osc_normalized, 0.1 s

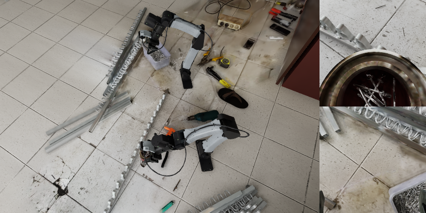R 278 -357 305, 49 1 -87, 1 -100 -1, 98. L 358 314 142, 74 -1 -67, -1 -100 0, 73. Camera 325 724 1282, -6 -53 -85, -99 11 0

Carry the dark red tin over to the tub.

[0.000, 0.000, 0.000, 0.000, 0.000, 0.000, -1.00, -0.002, -0.087, -0.001, 0.000, 0.002, -0.038, -0.37]
